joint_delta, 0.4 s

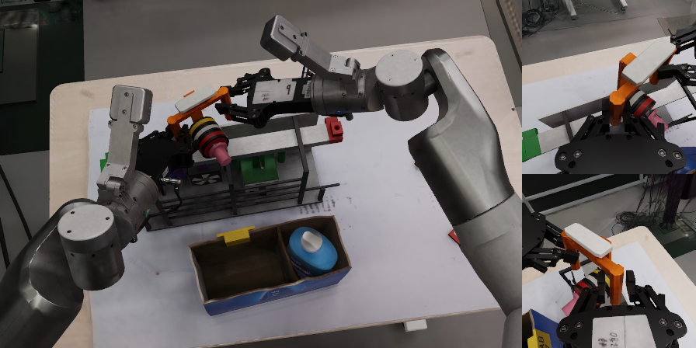R joints 58 30 -46 -68 41 31 54, 572 -18 303, 25 90 -37, 94 -31 -12, 24. L joints -41 32 41 -114 -93 46 55, 532 63 294, 77 -34 -53, -32 -94 14, 14. Camera 175 -16 1030, 35 -5 -93, -13 -99 0

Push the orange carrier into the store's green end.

R486554513424512557481501 L500500499500500500500486
